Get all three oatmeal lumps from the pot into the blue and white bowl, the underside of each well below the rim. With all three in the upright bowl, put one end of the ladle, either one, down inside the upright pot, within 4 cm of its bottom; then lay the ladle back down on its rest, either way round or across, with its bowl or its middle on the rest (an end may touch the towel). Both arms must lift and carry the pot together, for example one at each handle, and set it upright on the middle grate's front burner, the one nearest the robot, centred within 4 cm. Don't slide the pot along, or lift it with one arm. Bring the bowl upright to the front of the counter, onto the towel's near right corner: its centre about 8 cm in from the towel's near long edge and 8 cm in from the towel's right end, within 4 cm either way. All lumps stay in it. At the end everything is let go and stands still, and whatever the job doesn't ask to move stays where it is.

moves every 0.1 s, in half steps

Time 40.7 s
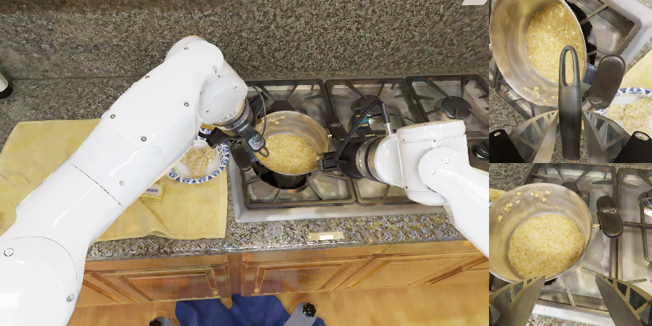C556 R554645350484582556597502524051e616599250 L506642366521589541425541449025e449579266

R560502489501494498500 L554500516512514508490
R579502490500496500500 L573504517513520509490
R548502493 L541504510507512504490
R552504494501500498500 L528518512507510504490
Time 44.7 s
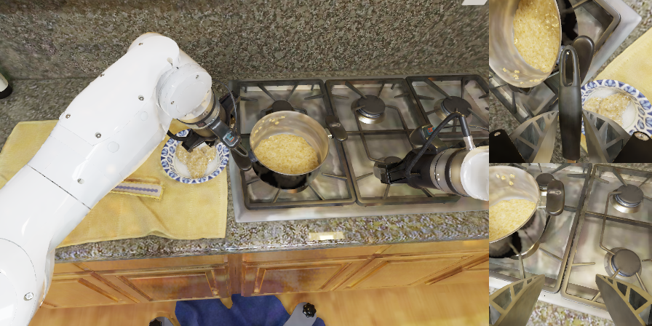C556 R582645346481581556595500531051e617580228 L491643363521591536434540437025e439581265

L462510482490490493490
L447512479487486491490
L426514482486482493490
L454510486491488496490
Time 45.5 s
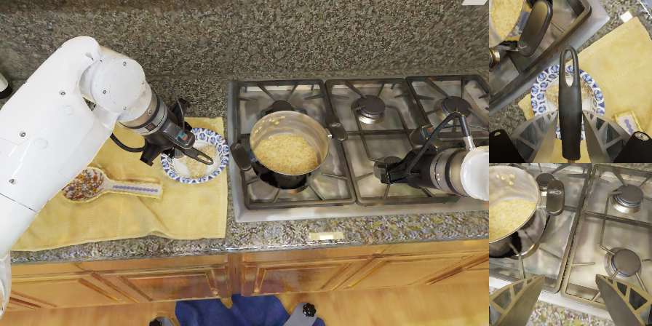C556 R582645346481581556595500531051e617580228 L470648356524594525453534419025e427584262

L457516489492486494490e485496490
L443520484488482492490
L427526483484478492490
L433528485484478492490
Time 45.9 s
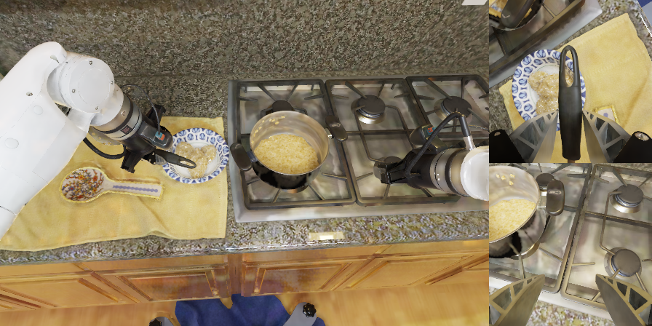C556 R582645346481581556595500531051e617580228 L459652353526594520465528411025e423585261

L438530485485478490490
L438530485487478491490
L438534485485478490490
L441536485483476489490
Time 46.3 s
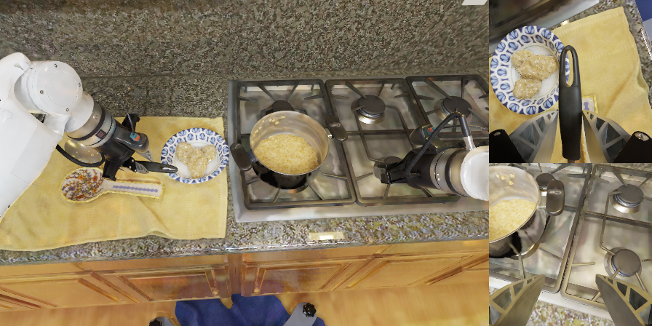C556 R582645346481581556595500531051e617580228 L447658350530594514481521404025e419589260

L450532489486480493490e502514508
L460542495493490496490e498512503
L461556498
L460562495497498501490
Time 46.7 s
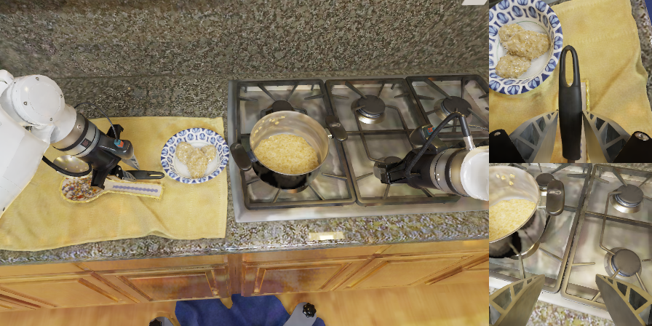C556 R582645346481581556595500531051e617580228 L438667349532594512489517402025e417593261

L477542495
L487534498
L490534501
L491536499
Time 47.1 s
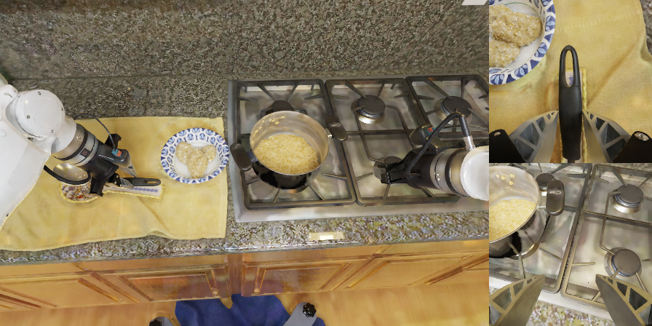C556 R582645346481581556595500531051e617580228 L435674349532594512489516402025e416596261

L496526499
L497520501
L498518499
L499518497
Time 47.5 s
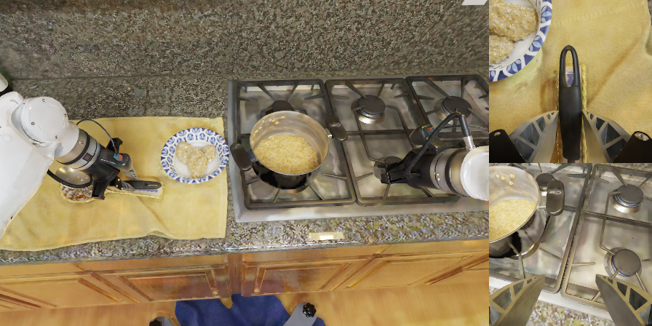C556 R582645346481581556595500531051e617580228 L434678349532594512489516402025e416598261

L499518497e503496502
L501518498e505496503
L497518498
L500510500
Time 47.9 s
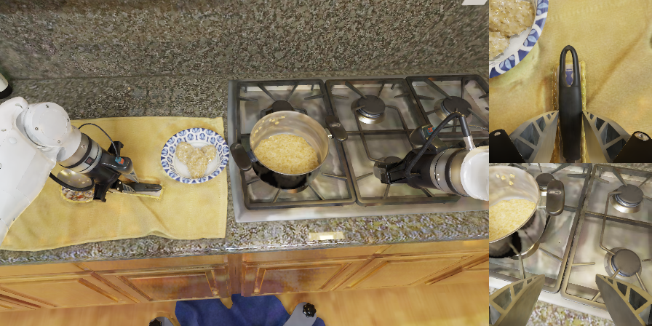C556 R582645346481581556595500531051e617580228 L434681349532594512489516402025e416598262

L501506498498500499514
L501502498500500500513
L501500498500500500511
hold
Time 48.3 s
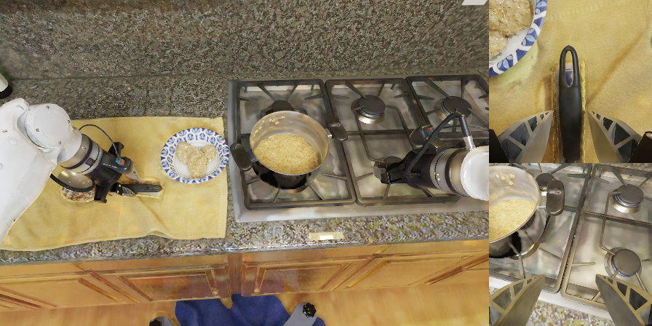C556 R582645346481581556595500531051e617580228 L434682349532594512489516402037e416598262

hold
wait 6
R497504505508494491500 L502472497
R494508513519486482500 L506442492
R491508506513488487500e495488489 L505446496
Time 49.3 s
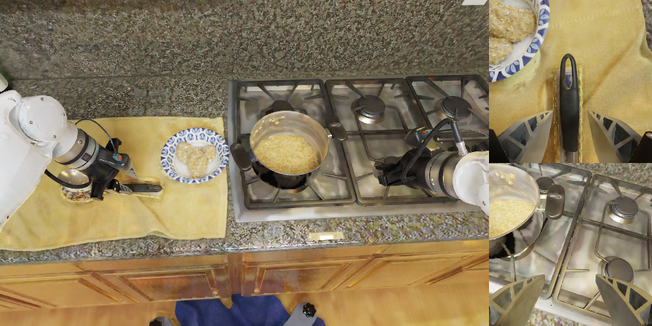C556 R582646348484577561593491536051e618581227 L435675348532594511489516402037e415594260

R491508503511490491500e491480492 L526458498511500498500
R497506508514490486500 L547458495518500498500
R494510506514488486500 L562450490521504497500
R493506503508492491500 L547470490513506499500
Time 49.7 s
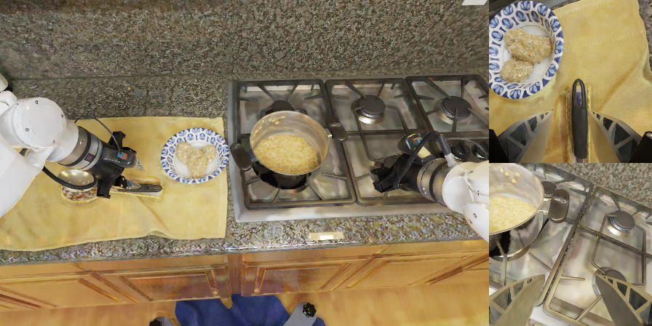C556 R581647349486573567589479541051e617579226 L442666348533592522490527404037e409587252

R493506503510492492500 L548476493513504499500
R494504508515490488500 L557472497518500498500
R493510507513488487500 L571464494524502497500
R494506506508492491500 L553476492516504498500
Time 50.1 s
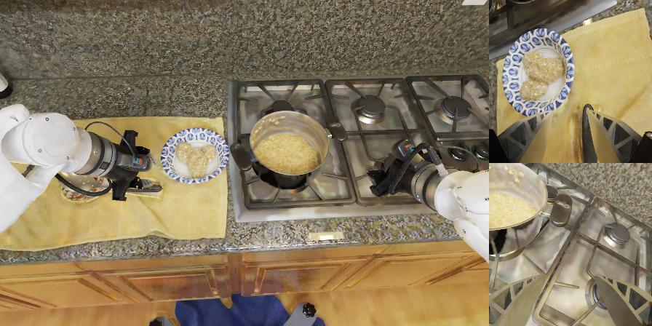C556 R581648351487568572584469544051e618581225 L451661348534588533491538408037e405584246

R493508507513490487500 L556484491518504498505
R491508513522484481500 L563482496526502498505
R488516511523480479500 L568486488533504498500
R490514512523482479500 L560490489538504497500
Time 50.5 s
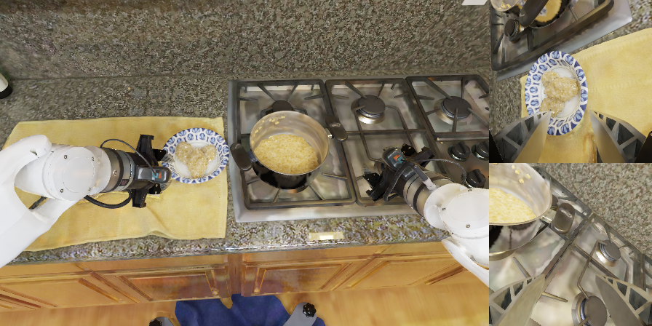C556 R579649355487557581573450547051e619582225 L463657348536578551491558419041e400585239

R491514511522482478500 L555498486538504494500
R489516509522482478500 L558502485537504495500
R490518512523482479500 L558504485537504495500
R490520512523482479500 L559508484537504495500e479544491
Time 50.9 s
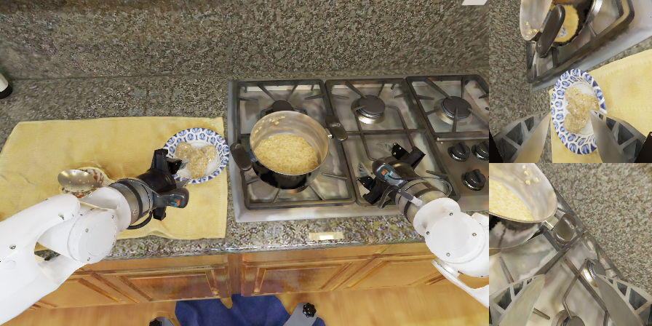C556 R577650358484544588557431545051e619584226 L473656348538559571492579439041e394591233

R492520512522482478500e498504521 L556510484535502497505e484544502
R492518512522482478500e497506522 L559506484537504495505
R496516514523482477500 L559504486537504495500
R493516514524482478500 L552512486534502496500
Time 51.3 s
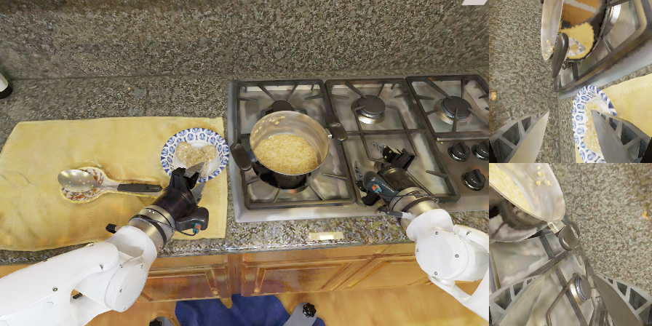C556 R575653361478532592538416538051e619586231 L483656347540536584494593463046e393599236

R492514516523482479500 L555512486534502496500
R493512514522482481500 L551512488532502495500
R498506511515490488500 L533510490518502498500
R499506509512492489500 L526508493516502498500
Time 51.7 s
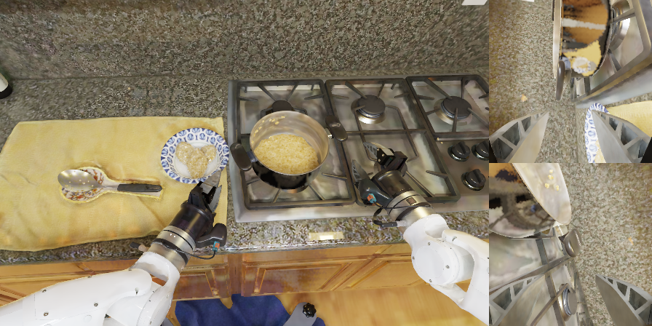C556 R574655363471523593523407530051e620591235 L491657345542518589496598482046e397606244

R495502511515490488500 L526498498523500498500
R498506511515490488500 L528508494520500499500
R498504506510494492500 L517502499513500499500
R496504509511492491500 L507500500
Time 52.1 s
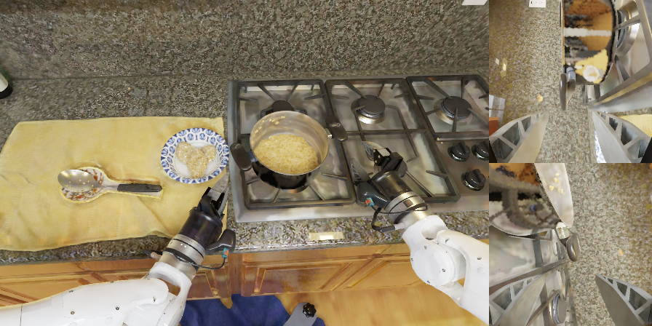C556 R573656364467518593515404524051e620593237 L496658345542508590497600493046e400611249

R494504513516488487500 L502496501
R498506511516490487500
R496506509516490487500 L502496501
R492504512517488485500
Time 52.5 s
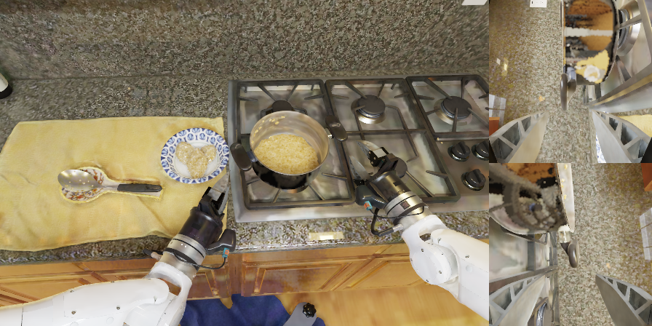C556 R572657366460510591502401512051e619596242 L496658345542507590497600493046e400612249

R494506513515488484500
R497504508508492491500
hold
hold
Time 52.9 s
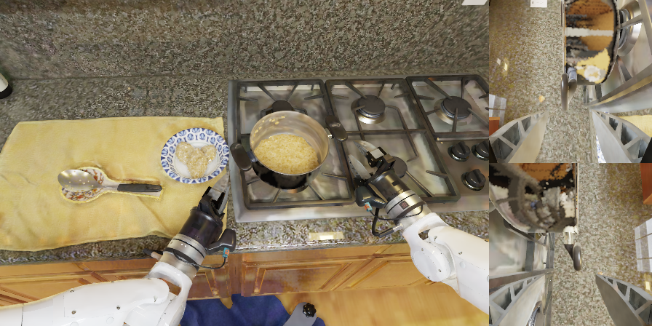C556 R572658367456508590497400507051e617597246 L496657345542507590497600494046e400612250

R497494501
R497496501
R499496502
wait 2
R490498519 L508500520
R480498542 L518500541
R474496547502500501493 L520498549
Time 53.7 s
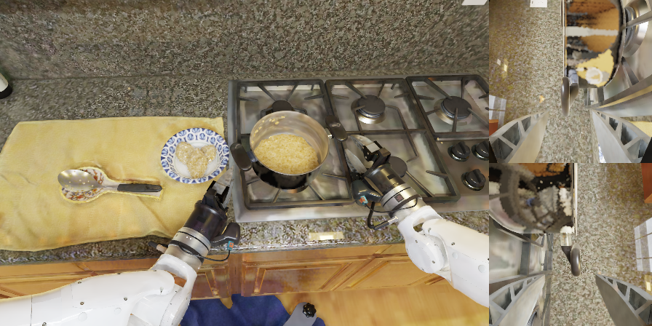C556 R569657373457507590497400506050e615597250 L499657350542507590497600494046e403612252

R475498541500500500493 L515500543
R481500533500500500495 L513500535
R488500521 L507502522
R492500516 L505500518500500500494
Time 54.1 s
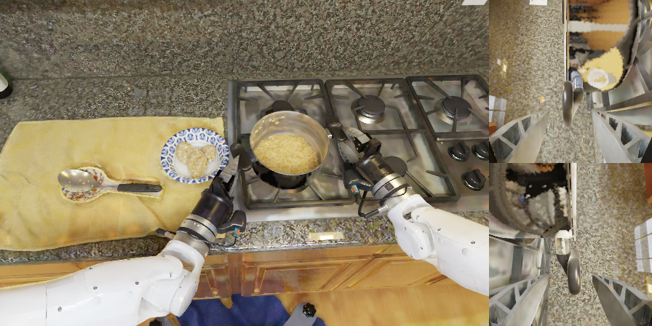C556 R566657378457507590497400506045e611597256 L501657355542507590497600494046e406612256

R492500516 L505504518498500499494
R492498516 L506502516
R493500514 L506502513
R493500514 L506502513
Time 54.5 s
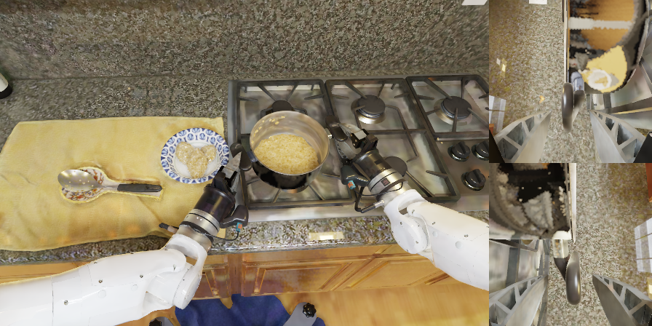C556 R565657381457507590497400506045e609597259 L502657359542507590497600494040e408612258

R491500513 L507502514
R494498513 L506502513
R497500508500500500460 L502502508500500500460
R498500503500500500460 L499502502500500500460
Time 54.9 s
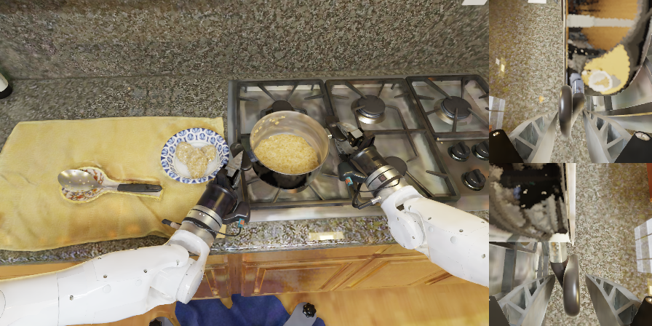C556 R564657383457507590497400506024e608597261 L503658361542507590497600494024e409613259

R500500500500500500470 L500500500500500500474
R500500500500500500484 L500496500500500500478
R500500500500500500484 L500496500500500500478
R500500500500500500484 L500496500500500500478
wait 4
R500482500 L502478501
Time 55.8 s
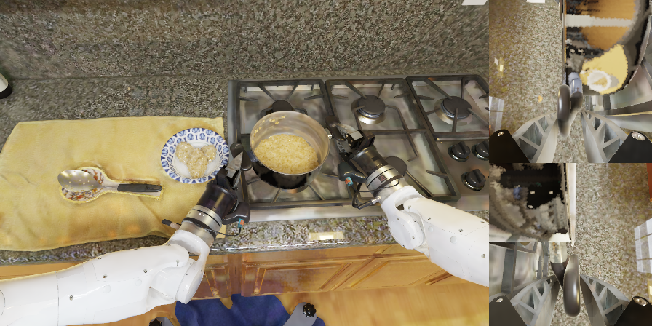C556 R564657383457507590497400507018e608597260 L503658361542508590497600493022e409612259

R503462499 L504460501
R521442497502502501490 L521440504503504499490
R539422499505506503490 L537424510507506497490
R559428501508508503490 L556428513509508497490
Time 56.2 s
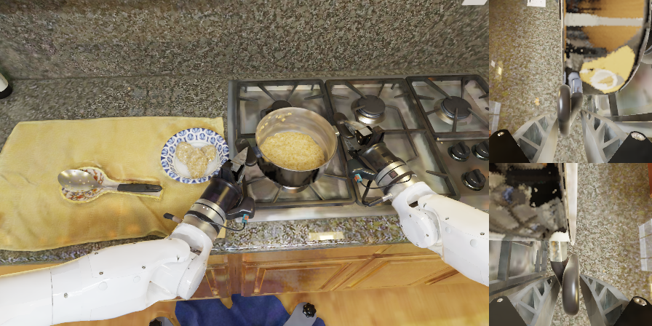C556 R569651382458510590496400509018e611594255 L507651361544510589496600491022e410608259

R569446500506508502490 L568446514507508497490
R558464500505506503490 L557462511504506498490
R558466500506506502490 L557464511507506497490
R565468500506506502490 L564468511507506497490
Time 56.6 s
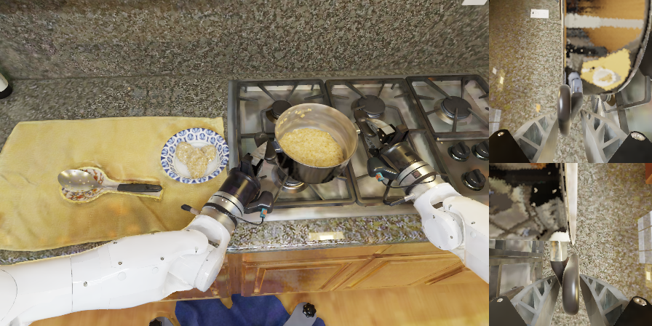C556 R581648381462510592496400509018e615594249 L519649362548510587496600491022e417607264

R572472500505506503490 L572472511507506497490
R574474501505506503490 L573474510507506497490
R574472501506506502490 L574474511507506497490
R571474501506506502490 L572474511504504498490
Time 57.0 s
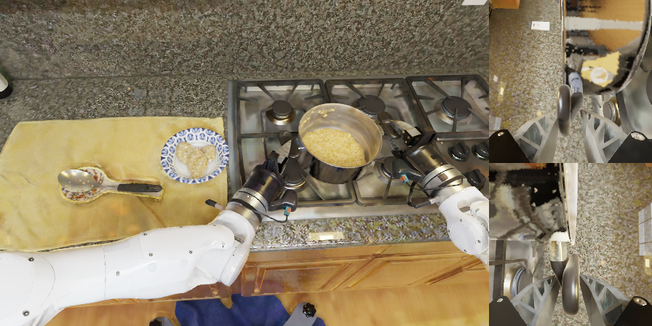C556 R596649379466510593497401510017e617596245 L533648363551510585495600492022e426609269

R571474501506506502490 L572476511504504498490
R572474500506506502490 L573474512505506496490e547514519
R569472500506506502490 L572474511505506496490e547516516
R569474500506506502490 L572474511505506496490
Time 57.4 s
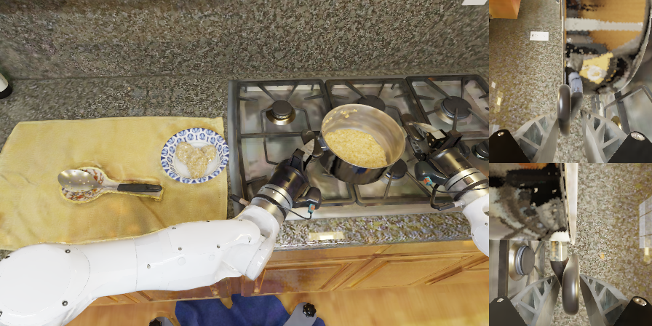C556 R610649378470510595497401510017e619598243 L547649365554510583495599491022e436611273

R572472500506506502490 L574474511507506497490
R572474500506506502490 L573476510507506497490
R572478500506506502490 L573476510505506496490
R572478500506506502490 L573476512505506496490
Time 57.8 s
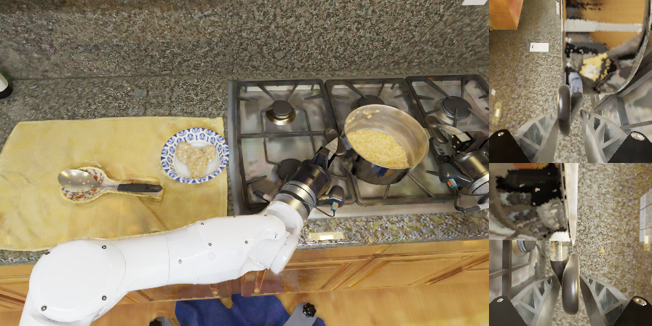C556 R623649377473510596497401510017e619599243 L559649366557510581494600492022e446612275

R569476500506506502490 L572474511505506496490
R565482500506506502490 L566482512505506496490
R559490501506508502490 L562488512505506496490
R536488504506506502490 L538488511505504496490
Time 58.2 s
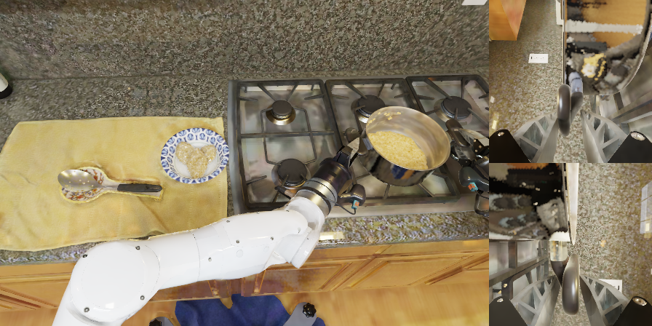C556 R638651375478510597498401510017e619603245 L573650367561510579495600492022e458615275

R524492504506504502490 L527496510505504496490
R519498503508504503490 L524502511506504499490
R522502500506504502490 L525506509504504498490
R512500503506502502490 L516506508
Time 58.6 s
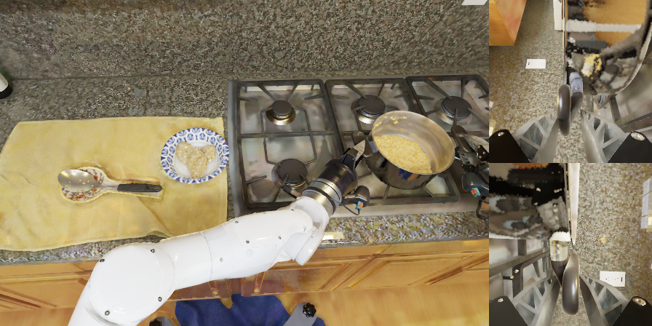C556 R642654374481510598498401510017e619605247 L577654368563510577494600492022e462618275

R506494506506502502490 L509502508
R502492508506500502490 L506498509506502499490
R499486509508500503490 L506492506507502497490
R497488508506500502490 L502494504
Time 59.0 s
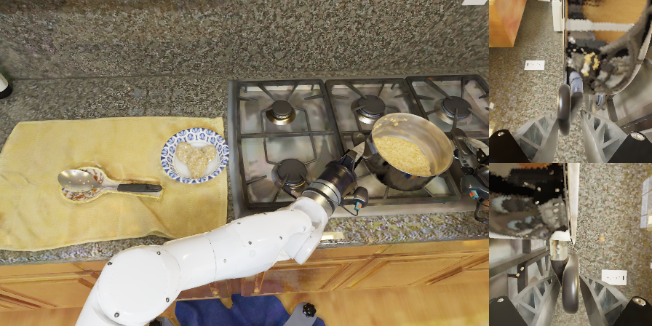C556 R644657374481509598498400509017e618607249 L578657369564508576495600493022e464620275

R498492506 L504498501
R498498506 L504502501
R499502504 L506506499
R498502503502500501530 L506504499500500500525
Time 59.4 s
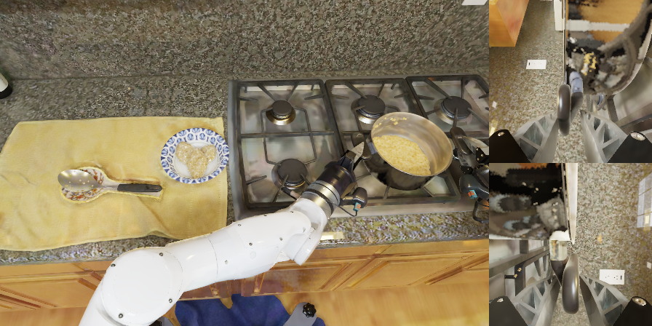C556 R644657375481507598498400507020e617608250 L578657369564507577496600495023e464622275

R499502502500500500530 L504502498500500500525
R499500502500500500524 L505500496500502500520e498508499
R500500500500500500506 L501504498
L498508499
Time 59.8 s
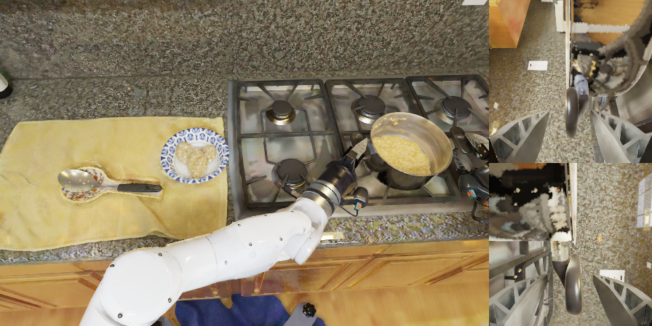C556 R643657375481507598498400507046e617608250 L579656369564506576496600496045e464622274

L501508498
L501508498
L500508500
L500508500
L500508500
L501508498
L501508498
L501506498
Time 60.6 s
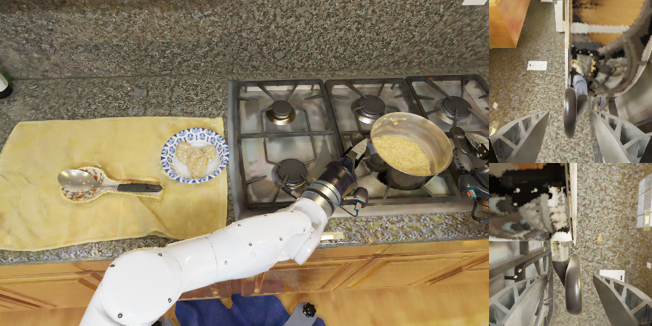C556 R643657375481507598498400507046e617608250 L579657369564506576496600495045e464622274

L501506498
L501504498
hold
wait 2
R503500481 L479502477
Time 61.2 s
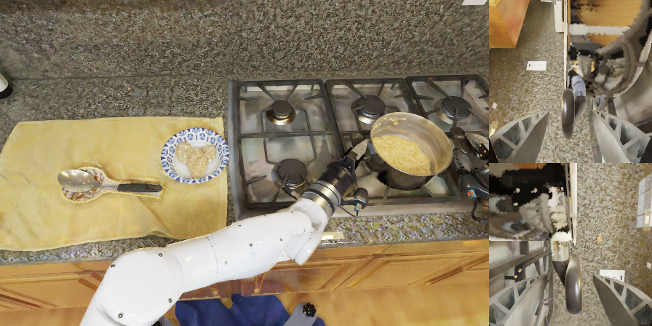C556 R643657375481507598498400507046e617608250 L578657368564507576496600495045e463622275

R507500461 L460502455
R509500468 L472500460
R509498472 L473500461497502501500
R505498470 L453498462
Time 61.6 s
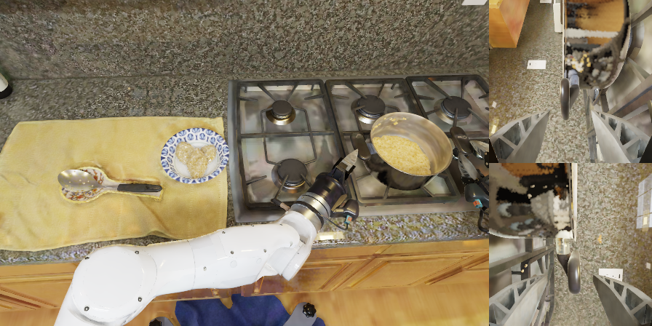C556 R644657368481507598498400507046e620607243 L570657361564508577495600494045e453621275

R511500462 L436498463497498501500
R508502474 L464502467
R507500476 L462500477496500502500
R504500469 L442500486492496504500
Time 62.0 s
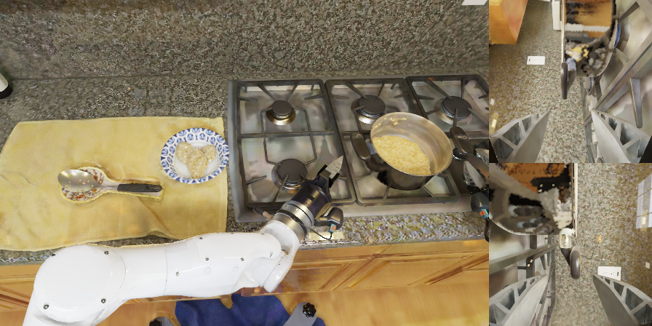C556 R646657362481507598498400507046e623607237 L560657357562510577494599491045e443618274

R508500462 L423500493492494504500
R507500476 L457500489
R505500477 L454502489495498504500
R503500473 L441502487492498504500
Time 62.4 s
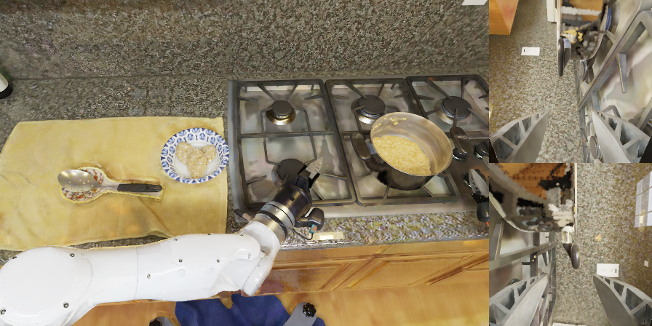C556 R647657357481507598499400507046e624605232 L548657355560515579492599487045e433614272

R505502467 L425498491492496504500
R503500478 L453500491495498504500
R501500491 L456500487495498504500
L441502487493496503500e450490474
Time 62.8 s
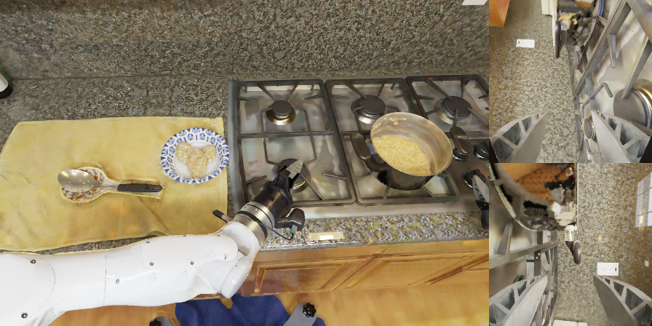C556 R648658353481507598498400507046e623602232 L536657354557520579489598483045e424610268

L425502491492494504500e441488466
L454500489
L456496490496498502500
L441504487493498503500
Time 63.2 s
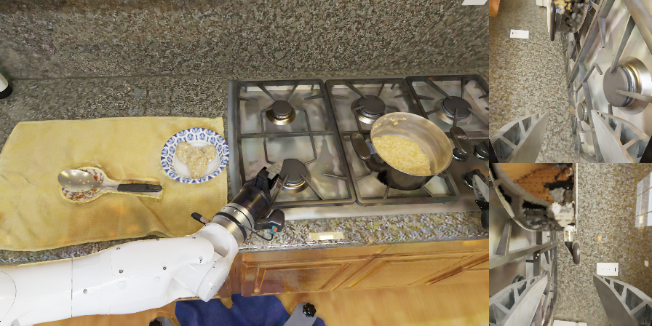C556 R648657353481507598498400507046e623602233 L526658352555524580488597479045e416608263

L423504493492496504500
L452504492495498504500
L452504492495498504500
L442508490493498503500
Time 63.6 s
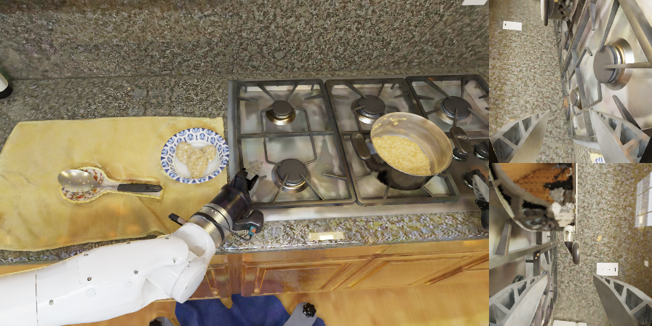C556 R648657353481507598498400507046e623602233 L512658351552530580486595474045e407604256

L425508494492494504500
L433512492491494506500
L436512491491494506500
L435514493488494507496
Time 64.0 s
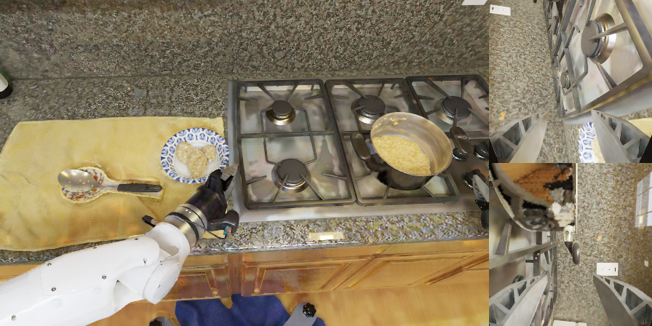C556 R648657353481507598498400507046e623602233 L498661350547537580483593467044e400602247

L434516495488494507500
L436516496488492507500e474504463
L436520496488492507500e477508466
L439518498489492505500
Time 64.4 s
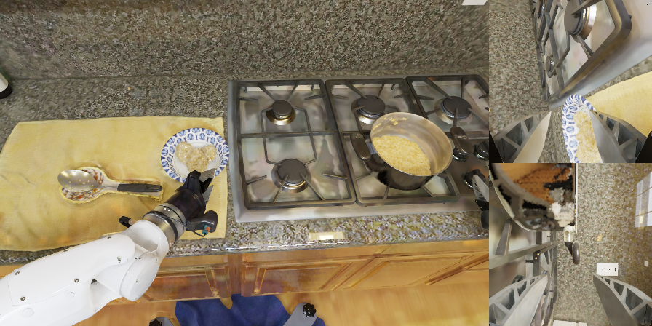C556 R648657353481507598498400507046e623602233 L486665349542545579481589459042e395602241

L436518499489494505500
L435522497488492507500
L433522499490492508500
L461512501494496506500
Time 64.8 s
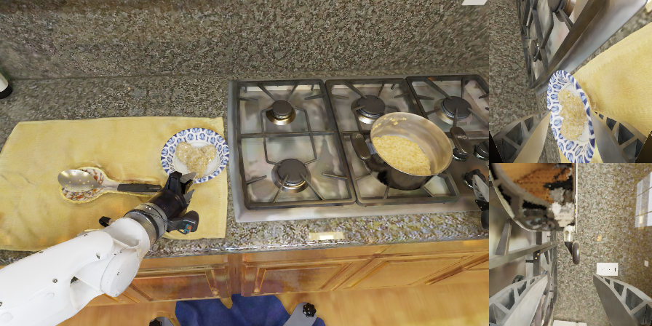C556 R648657353481507598498400507046e623602233 L473669348535554577479584451042e392601236

L463510502493496503500
L464512500493496503500
L458514501493494503500
L474510500
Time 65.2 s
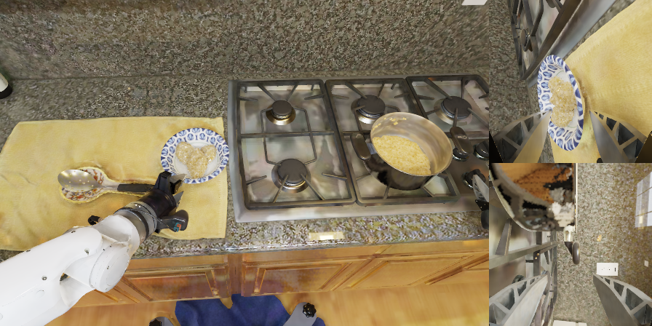C556 R648657353481507598498400507046e623602233 L466672348532558575479582447042e391601233

L478506500498498503500
L478506500496496502500
L480504501
L480504501497498501500
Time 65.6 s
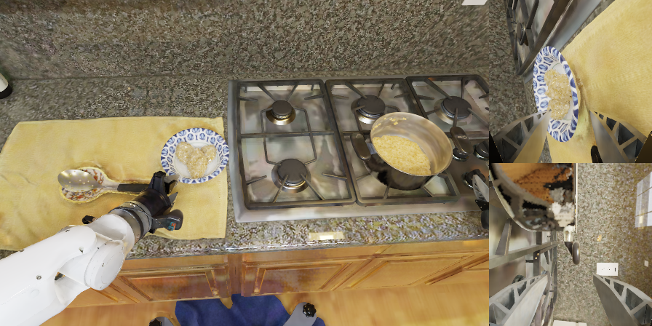C556 R648657353481507598498400507046e623602233 L463673348530560574478580445042e391601232

L483506501498498503500
L483504501
L484506499496498502500
L488504499
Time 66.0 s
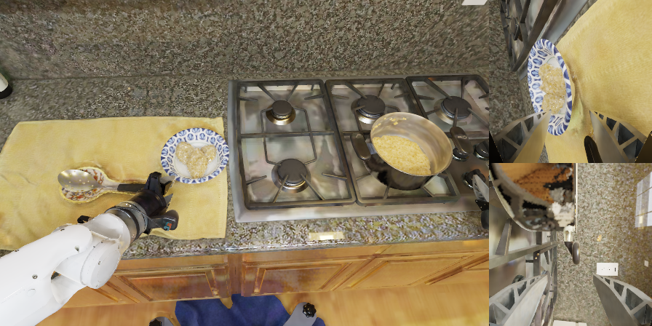C556 R648657353481507598498400507046e623602233 L460674348528561574478579443042e391601232

L496500502e497508498
Le497510498
hold
hold
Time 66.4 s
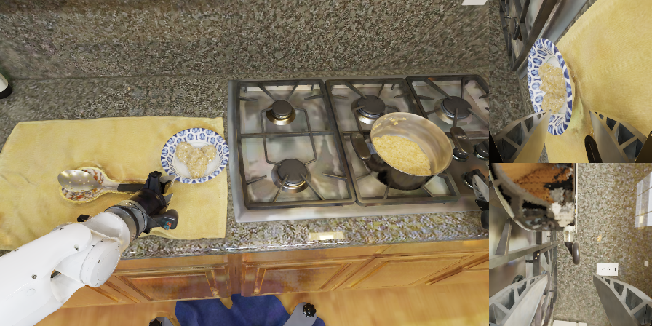C556 R648657353481507598498400507046e623602233 L460674348528562573478579443042e391602232

hold
hold
L503512517500500500494
L511526531500500500494
L516532537
